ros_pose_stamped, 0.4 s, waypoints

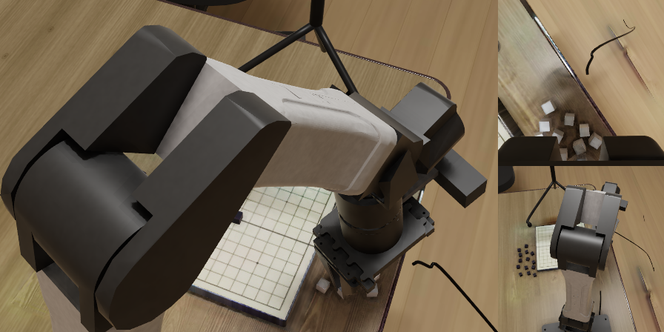R 272 -127 14, 20 -13 -97, -54 -84 0, 8. Camera -99 -167 697, 56 22 -80, 36 -93 0
pose: {position: {x: 0.2721, y: -0.1272, z: 0.0139}, orientation: {x: 0.952, y: -0.281, z: 0.113, w: 0.035}}
gripper: {position: 0.0079}

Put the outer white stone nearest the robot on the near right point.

pose: {position: {x: 0.2555, y: -0.1002, z: 0.0680}, orientation: {x: 0.931, y: -0.351, z: 0.087, w: 0.045}}
gripper: {position: 0.0035}
